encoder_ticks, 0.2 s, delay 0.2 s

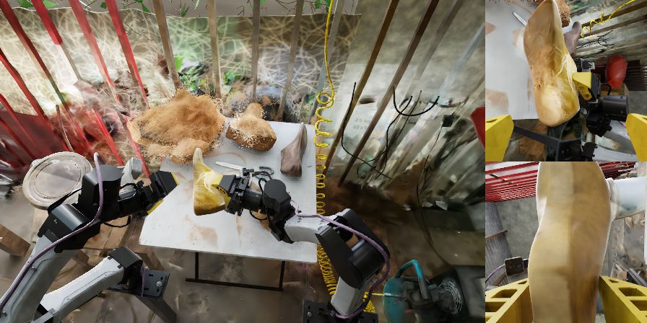R joints 47 100 43 58 -35 97, 240 93 206, 13 99 1, -11 3 -99, 51. L joints -25 32 58 -56 12 -64, 162 195 298, 67 -55 -50, 16 -55 82, 94. Camera -206 -70 1028, 56 11 -82, 19 -98 0
2588,3182,2536,2705,1652,3151,51,1759,2417,2706,1412,2185,1323,94

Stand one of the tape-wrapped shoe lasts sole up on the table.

2589,3187,2546,2764,1655,3146,9,1759,2417,2706,1414,2182,1322,94
